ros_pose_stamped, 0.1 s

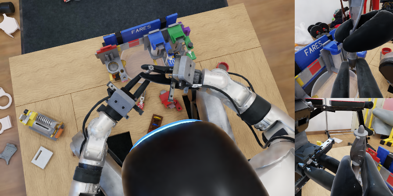R 289 -33 425, 54 84 -4, 84 -54 7, 10. L 288 -26 386, 48 -88 -2, -86 -47 -20, 9. Camera 118 34 942, 21 -9 -97, -38 -92 0
right_pose: {position: {x: 0.2889, y: -0.0332, z: 0.4250}, orientation: {x: -0.622, y: -0.367, z: -0.618, w: 0.311}}
right_gripper: {position: 0.0099}
left_pose: {position: {x: 0.2882, y: -0.0264, z: 0.3863}, orientation: {x: 0.574, y: -0.424, z: 0.636, w: 0.294}}
left_gripper: {position: 0.0094}

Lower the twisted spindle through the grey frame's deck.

right_pose: {position: {x: 0.2881, y: -0.0331, z: 0.4251}, orientation: {x: -0.622, y: -0.368, z: -0.618, w: 0.312}}
right_gripper: {position: 0.0000}
left_pose: {position: {x: 0.2881, y: -0.0264, z: 0.3864}, orientation: {x: 0.574, y: -0.424, z: 0.636, w: 0.293}}
left_gripper: {position: 0.0246}
